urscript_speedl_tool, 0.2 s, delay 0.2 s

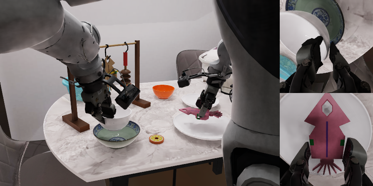R 230 339 784, -27 96 9, 28 -1 96, 63. L -107 293 624, 17 94 29, -45 34 -83, 11. Camera 407, 0 32 95, 100 0 0

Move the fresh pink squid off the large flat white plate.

speedl(in_tool([0.107, 0.089, 0.035, 0.10, -0.01, -0.19]), a=5) # right
rq_move(159) # right
speedl(in_tool([-0.115, 0.045, -0.044, 0.00, 0.00, 0.00]), a=5) # left
rq_move(255) # left
